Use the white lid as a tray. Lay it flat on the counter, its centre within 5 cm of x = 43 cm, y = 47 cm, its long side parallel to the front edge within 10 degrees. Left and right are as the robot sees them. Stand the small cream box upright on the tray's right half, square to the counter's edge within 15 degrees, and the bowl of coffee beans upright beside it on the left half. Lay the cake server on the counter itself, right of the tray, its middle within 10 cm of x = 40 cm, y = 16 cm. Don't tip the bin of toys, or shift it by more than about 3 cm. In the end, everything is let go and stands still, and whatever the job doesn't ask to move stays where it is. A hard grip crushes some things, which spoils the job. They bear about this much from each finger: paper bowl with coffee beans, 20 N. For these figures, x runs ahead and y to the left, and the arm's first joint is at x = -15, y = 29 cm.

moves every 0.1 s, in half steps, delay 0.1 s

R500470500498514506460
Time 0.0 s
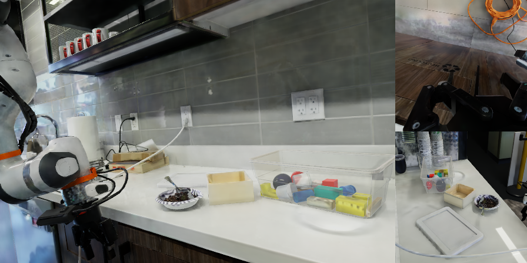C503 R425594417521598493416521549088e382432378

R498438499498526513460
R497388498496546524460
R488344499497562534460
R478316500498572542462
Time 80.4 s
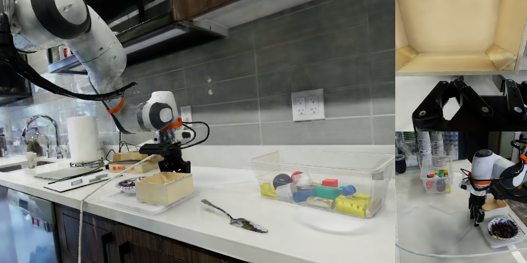C503 R475566478505600506422500563057e422444382

hold
hold
hold
hold
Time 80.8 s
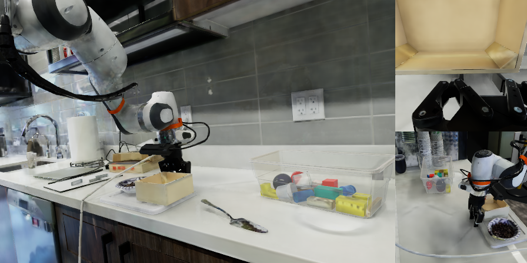C503 R476566479505600506422500563057e422445383

hold
R506486509499500502532
R515472517499500502532
R517426518499500502529
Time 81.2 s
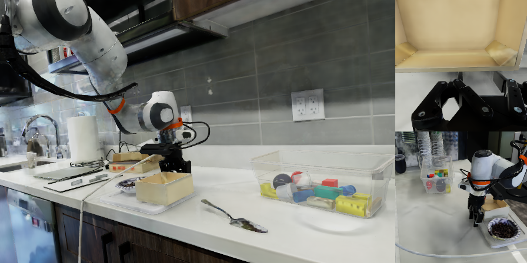C503 R476565480505600506422500563064e422444383

R512386515499500502520
R506352506498500503511
R496328495
R479320474
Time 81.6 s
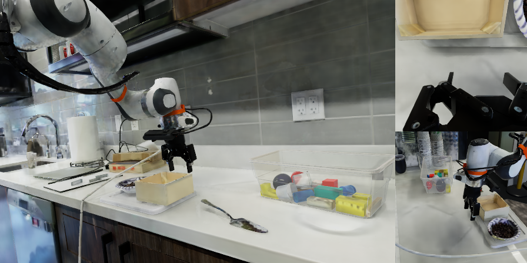C503 R480551484506600507423500563088e422442381

R464322457
R453344447
R449364439495498504500
R452402442
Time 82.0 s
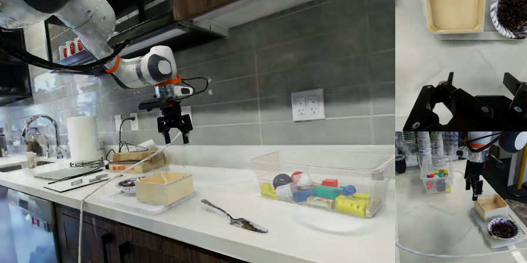C503 R478525482506600507423500563088e418434374

R456432447
R466466458
R473488465
R477500470
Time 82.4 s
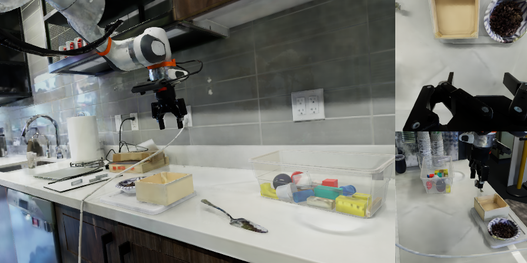C503 R475513478506600507422500563088e415428368

R479504474
R479502477
R481498478
R482496481
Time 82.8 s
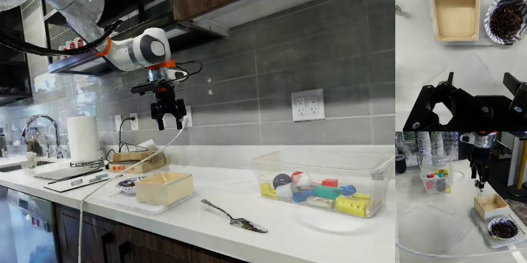C503 R474514477505600506422500563088e415428368

R486494486
R489496491
R496498495
hold
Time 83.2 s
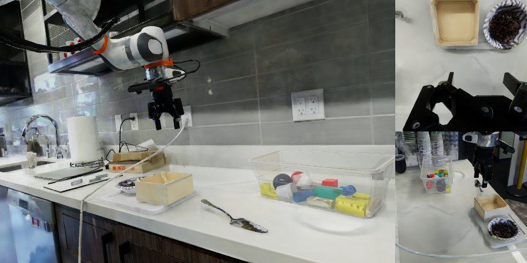C503 R472513475505600505422500563088e414426366

hold
R502502504
R504502505
R504502505
R504502505
R502502504
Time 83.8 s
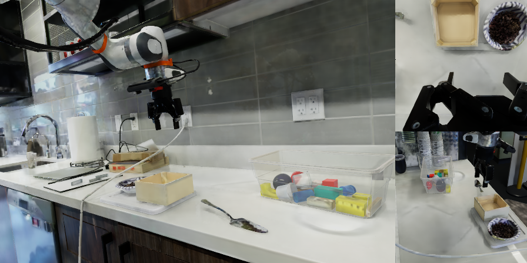C503 R472513474505600505422500563088e413426366

R501502506
R501502506
R501502506
R501502506
R501502506
R501500506
R501500506
R501498506
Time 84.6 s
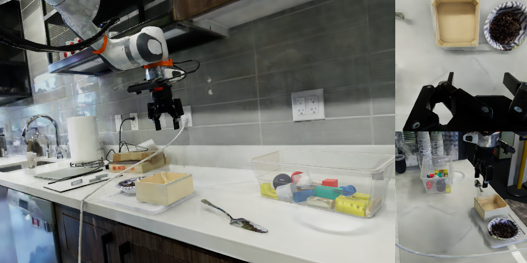C503 R472514474505600505422501563088e413426366

R501498506
R501498506
R501500506
hold
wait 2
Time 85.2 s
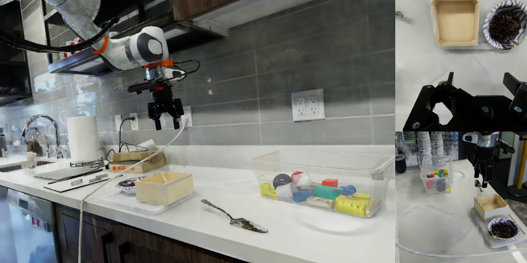C503 R472514475505600505422500563088e414426366

hold
hold
hold
hold
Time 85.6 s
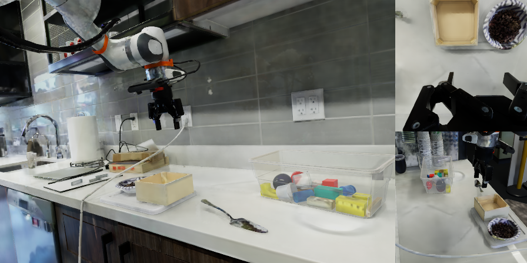C503 R472514475504600505422500563088e414426366

hold
hold
hold
hold
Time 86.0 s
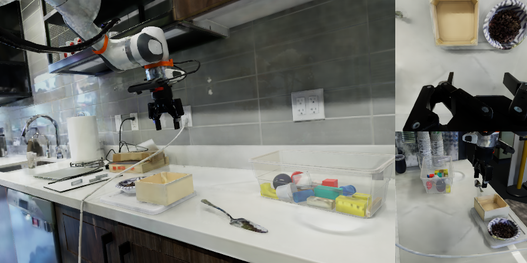C503 R472514475504600505422500563088e414426366

done
